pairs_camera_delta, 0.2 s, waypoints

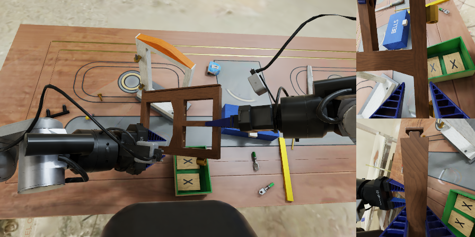R 82 13 495, -87 1 50, 50 10 86, 22. L -43 83 539, 73 8 68, -5 100 -6, 41. Camera 723, 9 -43 -90

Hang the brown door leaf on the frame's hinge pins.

R: position x=+0 y=-3 z=-3 rotation rx=+0.6 ry=-0.3 rz=+0.2 grip=-22 | L: position x=-25 y=-2 z=-19 rotation rx=-0.1 ry=-0.5 rz=-0.1 grip=+1
